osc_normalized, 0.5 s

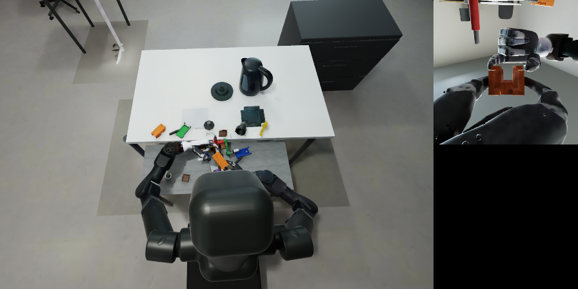R 351 -2 126, 79 61 12, -61 79 -4, 38, tips -1 95 168, -4 155 182, -10 98 117, -31 99 119, -48 100 120. L 398 49 140, -74 -67 -12, 67 -74 5, 59, tips -8 103 160, -6 182 166, 8 110 110, 33 113 109, 41 114 111. Camera 40 24 1092, 40 1 -92, -2 -100 -2

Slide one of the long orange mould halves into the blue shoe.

[0.000, 0.000, 0.000, 0.000, 0.000, 0.000, 1.00, 0.000, 0.000, 0.000, 0.000, 0.000, 0.000, 0.000, 0.000, 0.000, 0.000, 0.000, 0.000, 0.000, 0.000, 0.000, -0.014, -0.037, -0.012, 0.001, -0.002, -0.046, -0.44, 0.000, 0.000, 0.000, 0.000, 0.000, 0.000, 0.000, 0.000, 0.000, 0.000, 0.000, 0.000, 0.000, 0.000, 0.000]
